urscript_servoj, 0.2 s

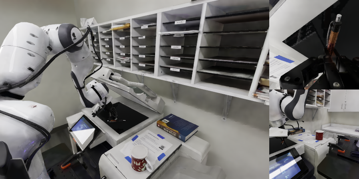R joints 37 36 -11 -117 -53 150 121, 561 216 68, 33 -36 -87, 72 69 -1, 10. Camera 11 -460 616, 70 63 -34, 67 -74 -1
servoj([0.6481, 0.6359, -0.1867, -2.0359, -0.9249, 2.6153, 2.1142])
rq_move(225)

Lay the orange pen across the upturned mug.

servoj([0.6724, 0.4258, -0.2125, -2.2632, -0.9399, 2.5793, 2.2121])
rq_move(254)
